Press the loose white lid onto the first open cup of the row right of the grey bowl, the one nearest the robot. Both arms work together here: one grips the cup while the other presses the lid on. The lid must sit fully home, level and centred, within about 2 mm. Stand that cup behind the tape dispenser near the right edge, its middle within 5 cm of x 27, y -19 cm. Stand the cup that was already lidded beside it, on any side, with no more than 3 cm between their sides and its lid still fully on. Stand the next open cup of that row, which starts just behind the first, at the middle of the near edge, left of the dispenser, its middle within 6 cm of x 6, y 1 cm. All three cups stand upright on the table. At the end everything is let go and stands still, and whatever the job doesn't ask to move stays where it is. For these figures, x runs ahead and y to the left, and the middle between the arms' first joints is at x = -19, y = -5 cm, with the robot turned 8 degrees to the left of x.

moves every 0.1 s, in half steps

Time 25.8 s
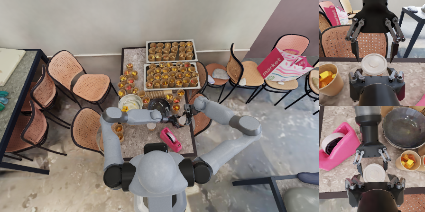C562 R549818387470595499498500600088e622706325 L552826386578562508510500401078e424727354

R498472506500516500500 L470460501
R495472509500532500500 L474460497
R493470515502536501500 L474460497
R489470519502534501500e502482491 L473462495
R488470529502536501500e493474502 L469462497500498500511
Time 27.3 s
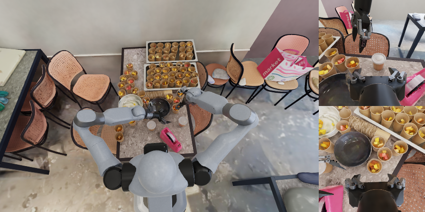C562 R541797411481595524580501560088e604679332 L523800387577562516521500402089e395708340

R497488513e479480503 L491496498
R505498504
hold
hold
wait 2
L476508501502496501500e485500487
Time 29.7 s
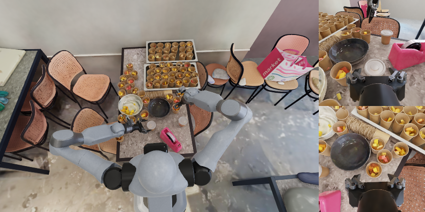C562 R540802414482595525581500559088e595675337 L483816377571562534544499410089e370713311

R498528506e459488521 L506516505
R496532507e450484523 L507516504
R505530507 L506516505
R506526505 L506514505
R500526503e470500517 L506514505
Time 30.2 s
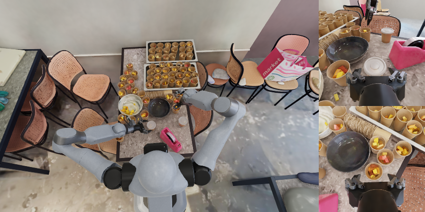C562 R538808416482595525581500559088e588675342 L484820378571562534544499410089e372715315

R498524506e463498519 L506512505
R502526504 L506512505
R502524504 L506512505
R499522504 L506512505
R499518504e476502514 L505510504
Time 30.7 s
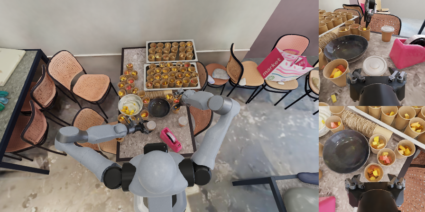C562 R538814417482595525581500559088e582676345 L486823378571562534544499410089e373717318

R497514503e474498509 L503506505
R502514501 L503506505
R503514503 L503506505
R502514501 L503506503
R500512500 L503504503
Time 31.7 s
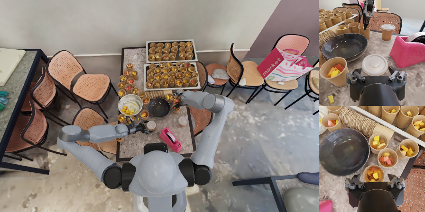C562 R537819419482595525581500559088e576678349 L487826379571562534544499410089e375718320

R500512500 L503504505
R499512502 L505504504
R500512503 L503504503
R499510502 L503504503
R499506502500500500494 L502502504500500500494
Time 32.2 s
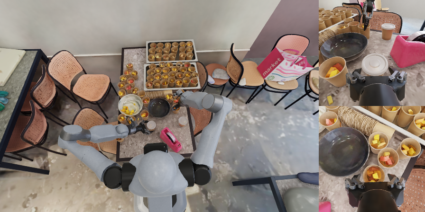C562 R536821419482595525581500559088e576679350 L487828379571562534544499410088e375719321

R500504500500500500494 L502500504500500500494
R500502500500500500487 L502500504500500500487
R500502500500500500487 L502500501500500500487
R500502500500500500487 L502500501500500500487
R500502500500500500487 L502500501500500500487
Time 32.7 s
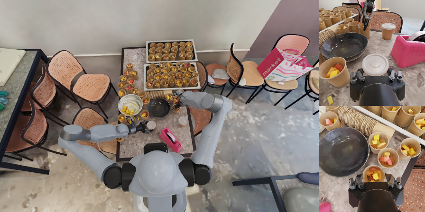C562 R536821419482595525581500559070e576680350 L487828379571562534544500410070e376719321

R500502500500500500487 L502500501500500500487
R500502500500500500487 L500500500500500500487
R501502498500500500494 L500500500500500500487
R501502498500500500494 L500500500500500500494
R490464471500496500494 L500500500500500500494
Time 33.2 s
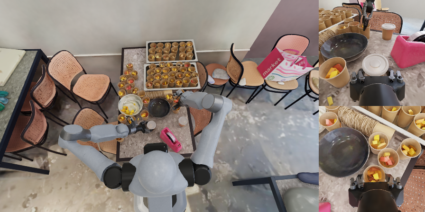C562 R536820418482595525581500559068e576678349 L488828379571562534544500410065e376719321

R479428444500494500504 L500500500500500500494
R469416425500490500500 L500500500500500500504
R464428412500486500500
R462434406500484500500
R461434403500484500500
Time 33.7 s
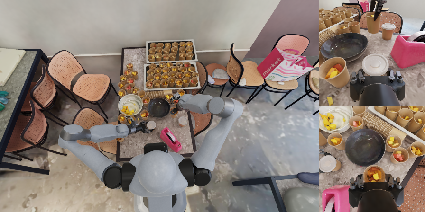C562 R528802399479595523574500567068e579662335 L488828379571562534544500410065e376719321

R463434404498484499500
R462434406498484499500
R462434408499486502500
R462434406499486502500e488442417
R476460441500490500500e482462446
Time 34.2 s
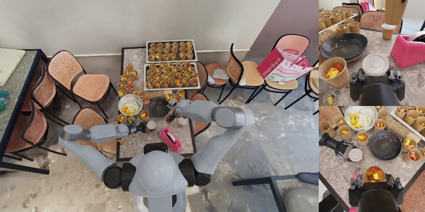C562 R519786377477595520565500576068e579649318 L488828379571562534544500410065e376719321

R494488479
hold
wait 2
R493500489 L506494499500506500500
R486500483500498500500 L512488502500510500500
R478500476500496500500 L515482507502512501500
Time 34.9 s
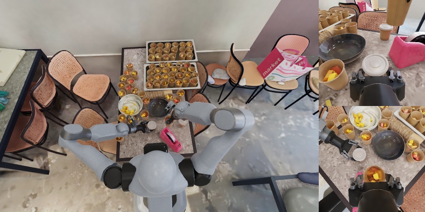C562 R517786374477595520564500577068e577647316 L489827379572562530540499408065e376719322

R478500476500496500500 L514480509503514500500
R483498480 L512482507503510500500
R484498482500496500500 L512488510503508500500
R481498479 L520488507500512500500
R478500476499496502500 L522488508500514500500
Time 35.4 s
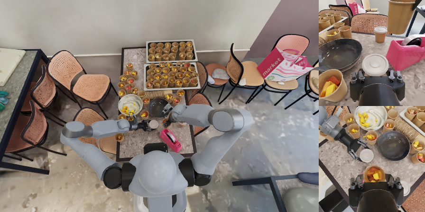C562 R513786369476595519562500579068e575646315 L493824379575562522530499404065e379717326

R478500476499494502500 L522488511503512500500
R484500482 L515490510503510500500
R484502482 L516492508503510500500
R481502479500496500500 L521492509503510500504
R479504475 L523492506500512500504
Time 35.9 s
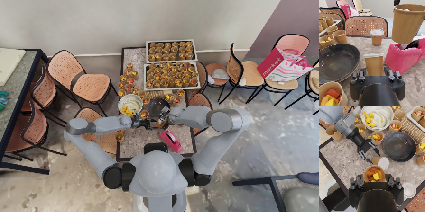C562 R508786364475595518559500581068e573645315 L498822380577562515520499402057e383716330

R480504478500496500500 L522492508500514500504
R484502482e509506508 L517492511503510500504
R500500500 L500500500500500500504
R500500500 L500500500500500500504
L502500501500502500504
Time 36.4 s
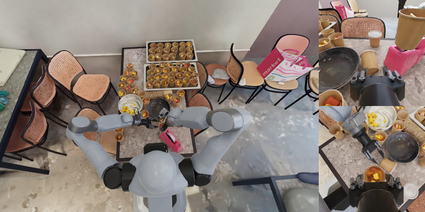C562 R506787362475595518558500582068e574646316 L501822381578562511515499401047e385716332

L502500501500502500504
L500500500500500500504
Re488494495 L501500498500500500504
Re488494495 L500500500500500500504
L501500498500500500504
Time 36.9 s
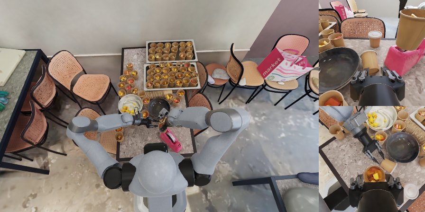C562 R506787362475595518558500582068e573646316 L501822381578562511515499401038e386716333

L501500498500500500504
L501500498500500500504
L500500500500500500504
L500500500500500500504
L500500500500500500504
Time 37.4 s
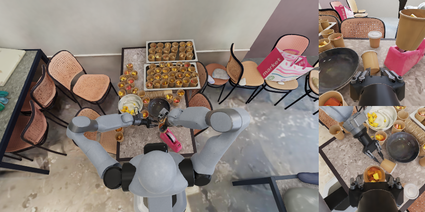C562 R506787362475595517558500582068e573646316 L501822381578562511515499401028e386716333

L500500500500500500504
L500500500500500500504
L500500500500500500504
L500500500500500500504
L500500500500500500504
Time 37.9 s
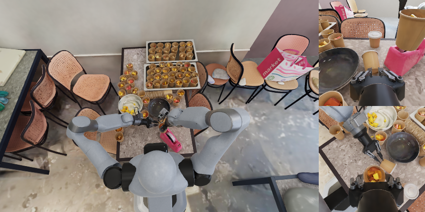C562 R506787362475595517558500582068e573646316 L501822381578562511515499401019e386716333

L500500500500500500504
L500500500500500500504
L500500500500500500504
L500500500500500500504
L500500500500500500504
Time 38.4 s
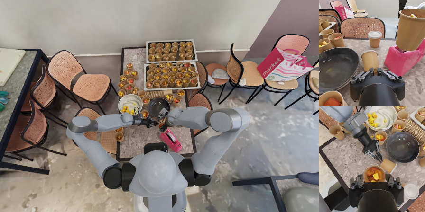C562 R506787362475595517558500582068e573646316 L501822381578562511515499401009e386716333

L500500500500500500504
L500500500500500500504
L500500500500500500504
L500500500500500500504
L500500500500500500504
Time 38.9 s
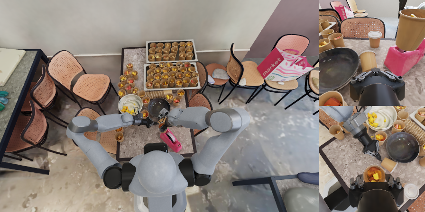C562 R506787362475595517558500582068e572645316 L501822381578562511515499401000e386716333

L500500500500500500504
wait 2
R492504491501498498500 L497498500
R486508483 L496498499
R482510475501496498500 L494496501
R482512475500494500500e510514519 L494496501
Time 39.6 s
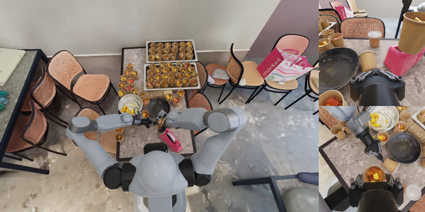C562 R503788359475595518557499582068e570645316 L500821381578562511515499401000e385716332

R481512473500494500500e516518524 L494494501
R487508481 L496496499
R487510481498496499500 L494496501
R486516483498496499500 L494496501
R484520479500494500500e507520529 L493496502
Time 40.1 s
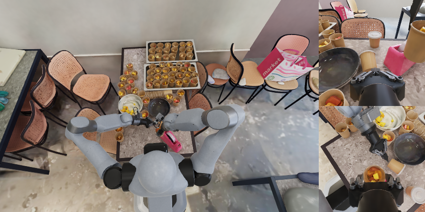C562 R500791355475595518554499584068e570648321 L499820381578562511515499401000e384715332

R487520478e514524533 L493496499
R487514478497496500500 L494496501
R487516481497496500500 L496500502501498498540
R487520484500496500500 L497504503501494498540
R488524483500494500500e509528536 L497508503500494497540
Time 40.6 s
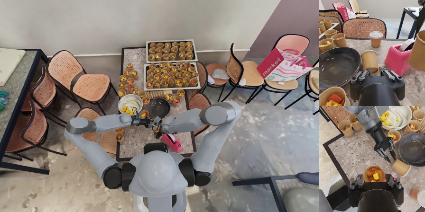C562 R496795352474595517551499586068e570652327 L499820381578561513517500401034e384715331

R490524478498494499500e515534538 L500508500501494496540
R488518483 L497506503503494497531
R490518484500496500500 L499506502500496497519
R492524485e503528531 L500508503500494497506
R491526482500494500500e506536536 L501510506501492496500
